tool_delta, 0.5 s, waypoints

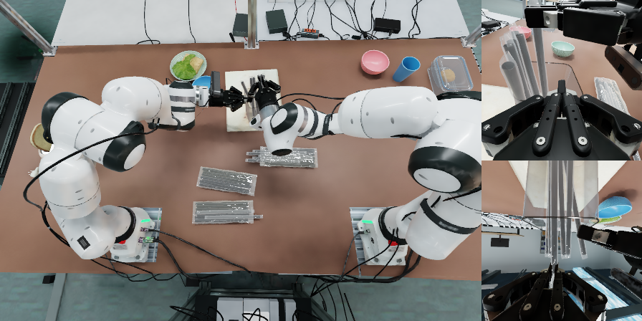R 54 785 607, -17 16 97, -98 3 -18, 9. L 10 861 558, 98 21 4, 8 -17 -98, 0. Camera 1051, -3 95 31, 100 3 0

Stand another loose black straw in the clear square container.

R523507506500497502491 L484501500500498499501
